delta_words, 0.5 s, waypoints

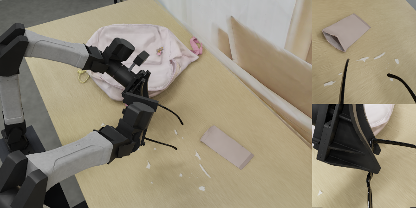R -76 797 638, 4 52 85, 96 22 -18, 24. L -44 813 752, 78 48 -41, -19 -45 -87, 58. Camera 940, -1 73 69, 100 1 0

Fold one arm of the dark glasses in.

R right 37 up 18 near 36 tipnear 8 ccw 9 tipright 9 close 1 L right 1 up 1 away 4 tipaway 1 tipright 1 close 15
